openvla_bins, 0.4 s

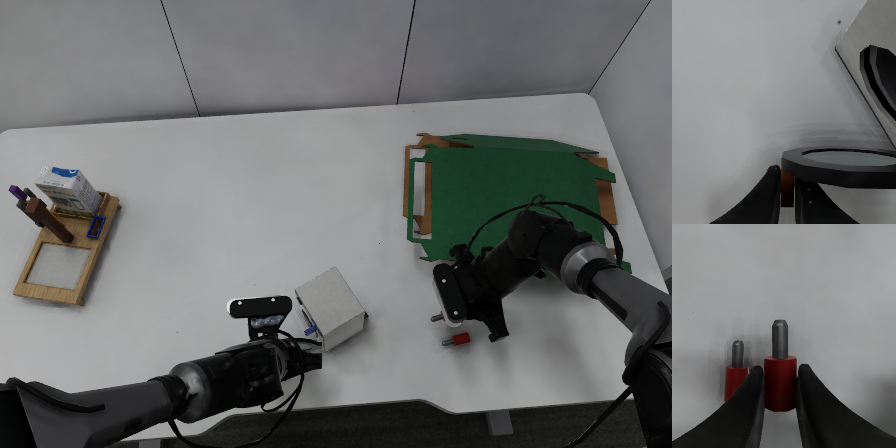R 179 133 804, -32 52 79, -30 -85 43, 16. L -91 199 796, 0 16 99, 100 -1 0, 6. Camera 845, 0 -45 -89

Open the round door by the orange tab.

128 128 128 128 128 128 0 127 128 128 128 127 128 62
